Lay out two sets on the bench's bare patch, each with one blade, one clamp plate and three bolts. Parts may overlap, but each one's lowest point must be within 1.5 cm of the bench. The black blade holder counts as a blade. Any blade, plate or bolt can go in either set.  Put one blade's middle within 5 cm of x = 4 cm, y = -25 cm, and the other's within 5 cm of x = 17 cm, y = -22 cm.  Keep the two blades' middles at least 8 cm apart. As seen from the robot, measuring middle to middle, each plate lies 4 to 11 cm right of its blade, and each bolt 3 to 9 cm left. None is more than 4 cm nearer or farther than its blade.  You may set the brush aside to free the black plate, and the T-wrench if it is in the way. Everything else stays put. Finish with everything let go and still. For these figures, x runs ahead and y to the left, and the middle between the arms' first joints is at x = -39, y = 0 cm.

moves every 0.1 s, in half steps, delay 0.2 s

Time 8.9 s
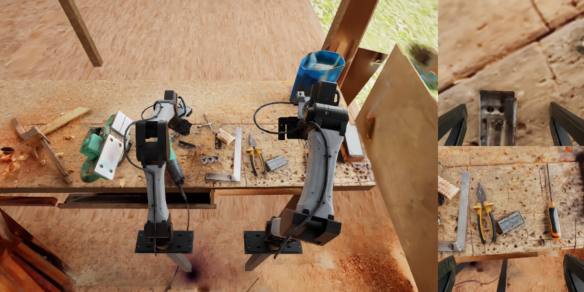C557 R564656364503586550600498496098 L454730423512595529589502454077

L496528487493500505500
L496528487491500503500
L496526487491500503460
L496526487491500505460
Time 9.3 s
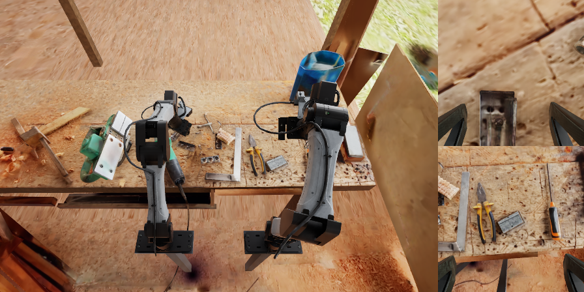C557 R564656364503586550600498496098 L454730423512595529589502454077

L496526487493500505460
L496526489493500505463
L496526489493500505468
L496526489493500505469
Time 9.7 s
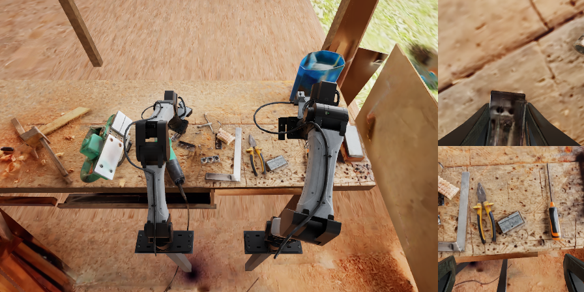C557 R564656364503586550600498496098 L455730422513595529589502454033

L496524489493500505469
L496526489493500505490
L496526489493500505490
L496524489493500505490
L496526489493500505490
L496526489493500505490
L496524489493500505490
L496524489493500505490
L496526489493500505490
R507494497 L503480519504500503490
R513490494 L512436550514500500490
R530472488 L517442559516500500490
R547454485 L522456566516500498490
R549444487508496499500 L524476542507500497490
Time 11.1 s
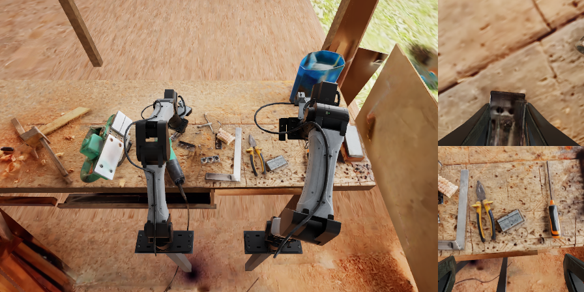C557 R565656363503587549600499495098 L454728424511595530589504454033

R542448488509492497500 L524486526498500498490
R525462494509490497500 L523460532
R514472498509490497500 L525430548503498496490
R504482501506492499500 L545400566517498495490
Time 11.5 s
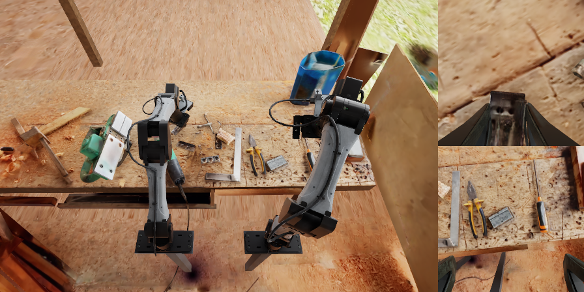C557 R574649360505587549600499493098 L455725429511595530588504453033

R500484500506494499500 L563388575531498495490
R500488500504496501500 L611406539526502492490
R500488500 L649432503512504490490
R500488500 L671462470502504490490
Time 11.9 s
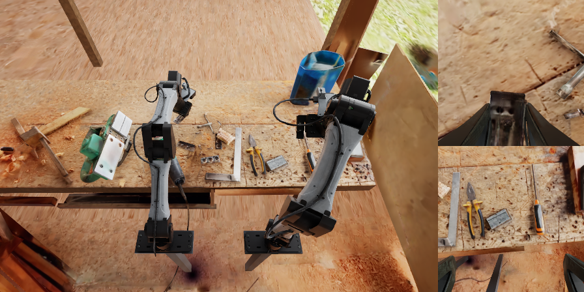C557 R575648360504586550600498495098 L461712437512592536588507453033

R500488502 L676462462502502490490
R498490500 L669468455508500489490
R500496500 L662464450514498488490
L658458445516496486490
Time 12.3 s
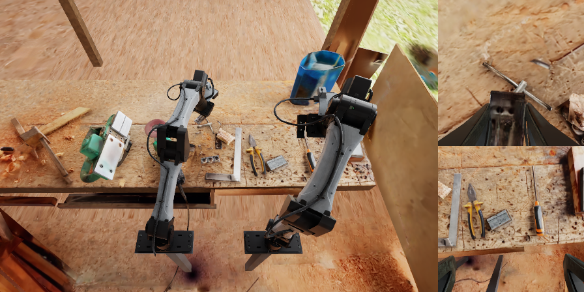C557 R575647360504586551600498496098 L488711433517592534584504447033

L658444447519496485490
L661440452521496483490
L659442454521498483490
L659446456519498483490
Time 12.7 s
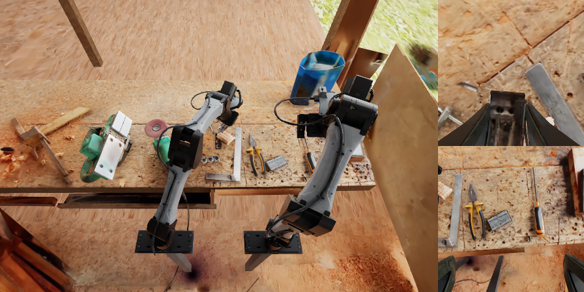C557 R575647360503585552600498497098 L516714423522590538582504443032

L660450460519498483490
L665458469519496483490
L672472476519496483490
L654502475517496482490
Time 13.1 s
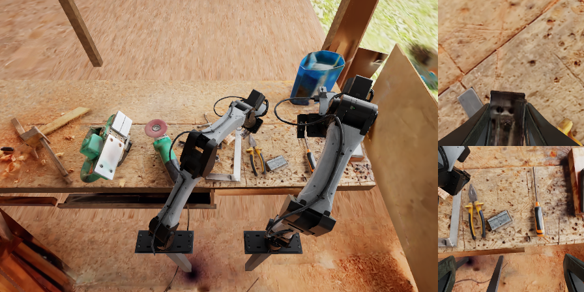C557 R575647360503586552600498497098 L542710414529585544579504439032

L634518474517496482490
L589532485512494486490
L555536496507494491490
L528534504503492494490
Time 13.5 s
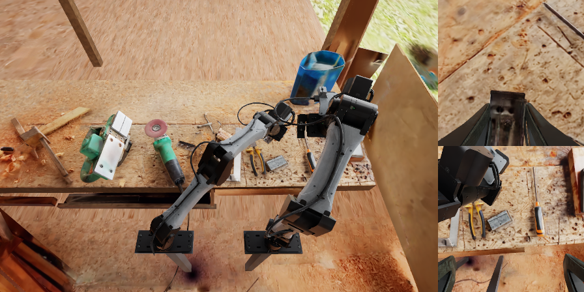C557 R575647360503586552600498497098 L567714408535579549578504437032

L513538506500494498490
L509530507500494498490
L509524505
L508526503498496498490
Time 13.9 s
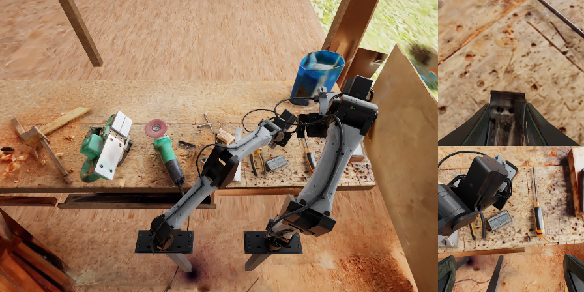C557 R575647360503586552600498497098 L572721407535579550578505438032

L506534503
L504540501
L506536501
L505536497
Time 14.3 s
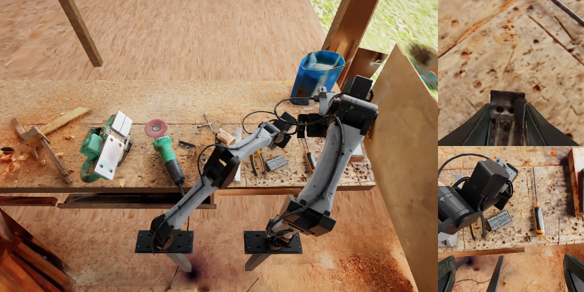C557 R575647360503586552600498497098 L572725408535579551578505438032

L503536494
L503536492494498499521
L502536490494498499521
L502532490494498501517
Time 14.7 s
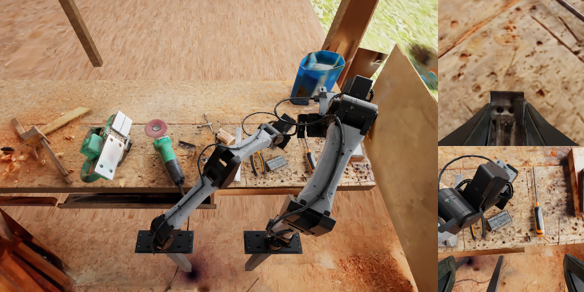C557 R575647360503586552600498497098 L572727409535577553579506439033

L507516493
L507510495
L507510495
L507510495
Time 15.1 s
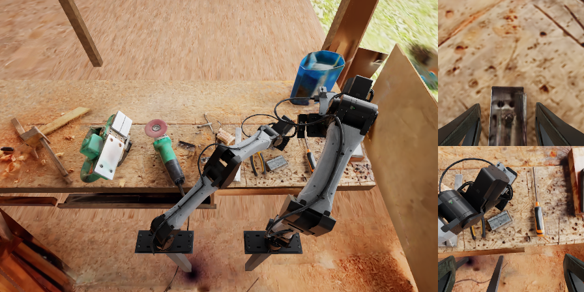C557 R575647360503586552600498497098 L572730409534578552579506439051

L507510497
L504510499
L502508498
L500508498
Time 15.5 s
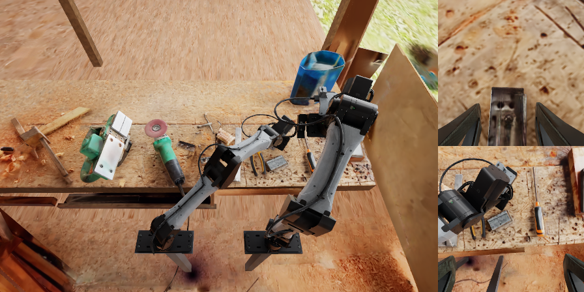C557 R575647360503586552600498497098 L572730409534578552580505440051

L500508498
L500508498
L498508498
L498508498
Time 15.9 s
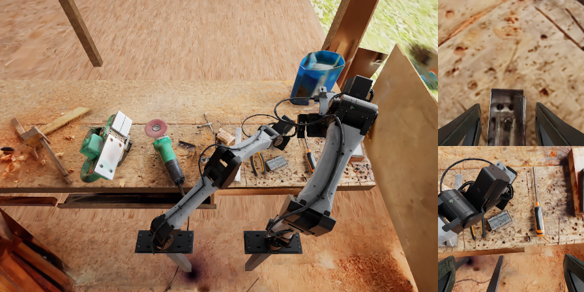C557 R575647360503586552600498497098 L572730409534578552580504440051

L499508496
L499508496
L498508498
L498508498
L498506498
L511444508507500491500
L521380519517500482500
L515348519517500480500
L511320520522498477500
L450338510510492489500
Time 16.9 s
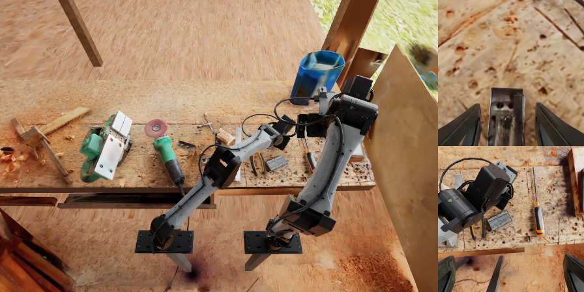C557 R575647360503586552600498497098 L573727409535578552580504440051

L394338502500484500500
L354334504500478498500
L338342515507472491500
R481506507500494500460 L331368508510472489500
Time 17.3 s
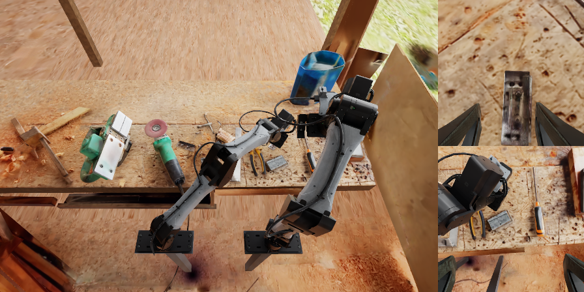C557 R575647360503586552600498497098 L564720406529583548581505441051

R459512514500486500460 L335392497507472491500
R428524523500476500480 L341396482507474493500
R401532525500470502500 L348390475509476491500
R376538529500464502500 L353376467512476490500
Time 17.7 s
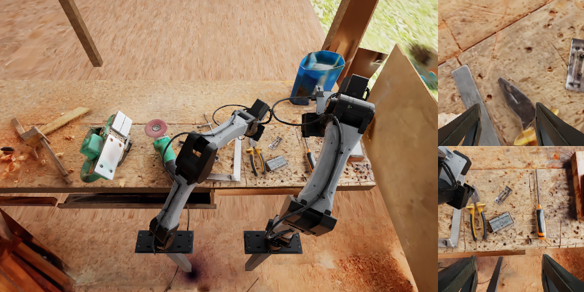C557 R572648362501585552600498501059 L534711406520586548589505454051

R361542533500460502500 L356370462512476490500
R355550536498458502500 L358370452511478492500
R355554536496458499500 L359376446509478491500
R354558538496458499500 L363380442509480493500
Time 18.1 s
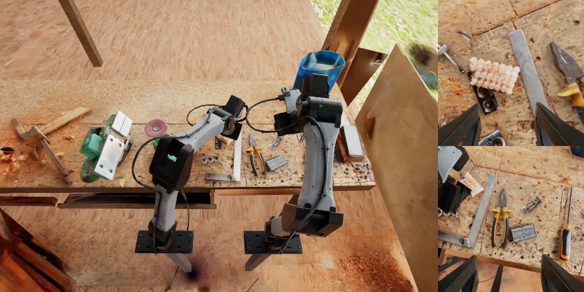C557 R551654370488585552597498526058 L509702399512588547594505466051

R356566543494458499500 L365382441511482494500
R358572543492456499500 L368384435513484496500
R358572541490456498500 L369386431513484496500
R356572539492454499500 L371386430512486498500
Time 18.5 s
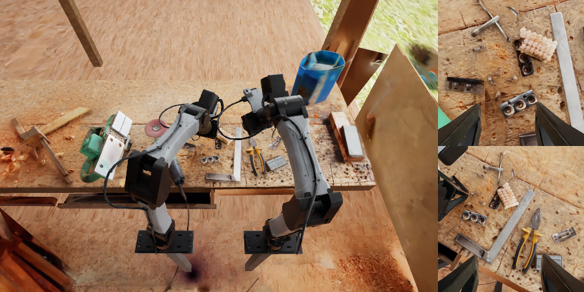C557 R525661378473583548586498550058 L485689389507589544598503479051

R352566540496450499500 L373388430512488498500
R348554543500448502500 L383388433514490498500
R344546543501446504500 L392380441518492499500
R344550541503444505500 L409382448522496499500
